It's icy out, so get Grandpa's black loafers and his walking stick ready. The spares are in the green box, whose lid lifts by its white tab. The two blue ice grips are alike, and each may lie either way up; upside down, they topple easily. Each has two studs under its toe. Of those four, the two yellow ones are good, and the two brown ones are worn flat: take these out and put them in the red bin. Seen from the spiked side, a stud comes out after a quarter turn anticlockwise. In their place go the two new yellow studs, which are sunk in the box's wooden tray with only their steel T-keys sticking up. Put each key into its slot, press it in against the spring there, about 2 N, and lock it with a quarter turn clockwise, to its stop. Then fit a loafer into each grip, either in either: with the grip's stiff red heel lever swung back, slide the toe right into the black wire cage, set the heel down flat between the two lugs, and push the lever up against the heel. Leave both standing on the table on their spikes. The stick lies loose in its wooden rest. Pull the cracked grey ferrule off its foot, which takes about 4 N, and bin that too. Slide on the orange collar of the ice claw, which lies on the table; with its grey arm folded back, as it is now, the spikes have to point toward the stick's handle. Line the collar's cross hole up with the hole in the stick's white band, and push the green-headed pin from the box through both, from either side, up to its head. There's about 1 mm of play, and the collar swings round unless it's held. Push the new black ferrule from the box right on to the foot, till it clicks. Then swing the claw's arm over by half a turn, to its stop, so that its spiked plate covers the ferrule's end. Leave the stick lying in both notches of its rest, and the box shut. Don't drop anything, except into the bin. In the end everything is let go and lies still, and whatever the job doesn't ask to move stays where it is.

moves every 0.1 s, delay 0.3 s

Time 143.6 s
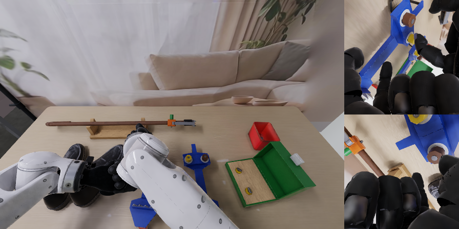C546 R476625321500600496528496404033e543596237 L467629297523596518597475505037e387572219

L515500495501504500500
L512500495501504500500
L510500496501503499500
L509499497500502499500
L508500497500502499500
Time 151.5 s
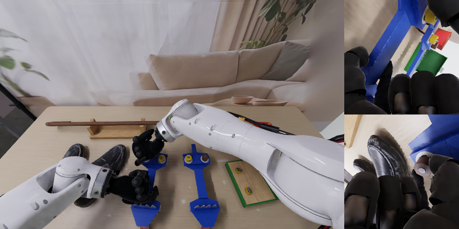C546 R476634319496600494596505527020e560562273 L482639293527595517596475491028e395580225

hold
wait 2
R501498501501502500490
R501497501500504500490
R500494501
R500493501
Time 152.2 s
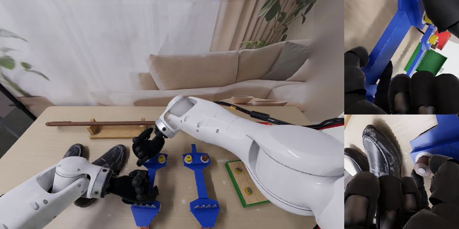C546 R476634319497600494594504535020e553559275 L482639293527595517596475491028e395580225

R500494501
R500493501
R500492501
R500493501
R500493501
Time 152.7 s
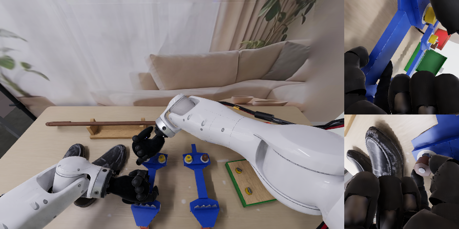C546 R477632320497600494594504533020e556558275 L482639293527595517596475491028e395580225

R500491501
R499493501
R499496500
R499498500e501495502
R499498500e501495502
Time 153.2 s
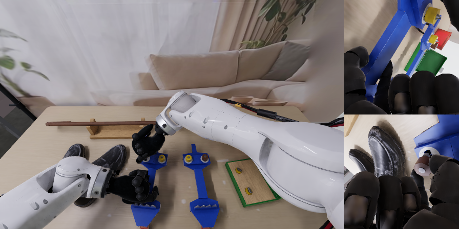C546 R477629320497600494594504532020e557557276 L482639293527595517596475491028e395580225

hold
hold
hold
hold
hold
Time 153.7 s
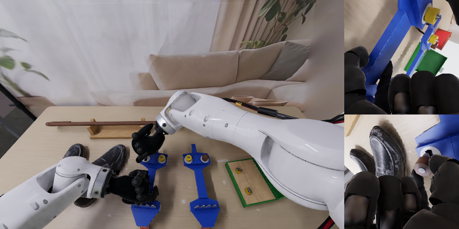C546 R477629320497600494594504532020e558556276 L482639293527595517596475491028e395580225

hold
hold
L499500500500500500518
L500500500500500500518
L500500500500500500515
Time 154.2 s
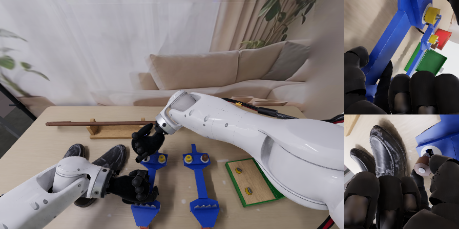C546 R477629320497600494594505532020e558556276 L482639293527595517596475491028e395580225

hold
hold
hold
hold
hold
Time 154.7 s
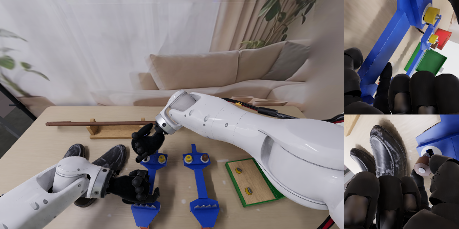C546 R477629320497600494594505532020e559556276 L482639293527595517596475490039e395580225

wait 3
R511489503502501499490 L498495499
R521479505503501498490 L496489498
R520478506503501498490 L496489499
R522488506503501498490 L496491498
R531496507504501498490 L496491498
R539500510504502497490 L496490498
R524500505503501498490e517488499 L498493499
R523500505503501497490e516487499 L497493499
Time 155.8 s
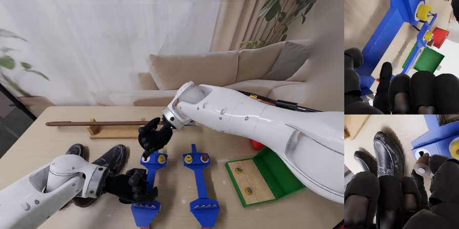C546 R486622322500600499595500531020e569552276 L481635292527595517596474490039e393578224

R532500507504501496490 L495491498
R540500510504503496490 L494489498
R525500506503502498490 L497494499
R523500505503501498490 L495495500501500501500
R530500507504501497490 L492493500
